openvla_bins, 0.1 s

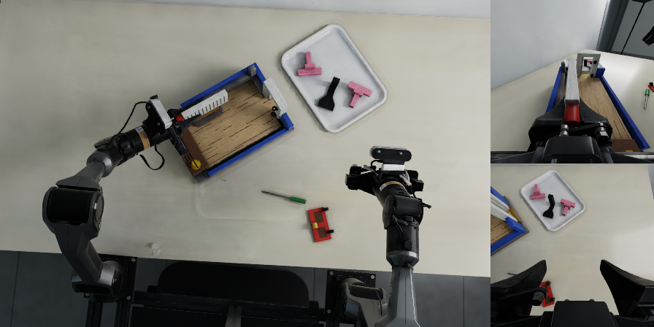R 304 18 1151, 4 -33 94, 100 8 -2, 99. L -127 -121 1238, 83 -42 37, 50 86 -13, 14. Camera 1315, 0 -14 -99

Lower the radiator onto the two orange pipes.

128 128 128 128 128 128 254 128 128 128 128 128 128 0
